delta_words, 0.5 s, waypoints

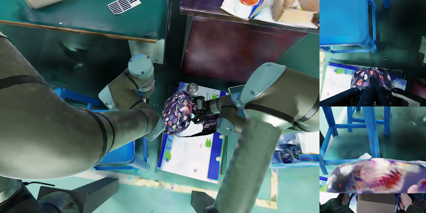R 170 1119 247, -62 79 2, 3 0 100, 87. L -54 881 266, 0 100 0, 3 0 100, 1. Camera 1530, 1 97 24, 100 -1 0

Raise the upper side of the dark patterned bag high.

R left 31 up 14 away 1 tipright 3 open 1 L right 0 tipaway 0 close 1
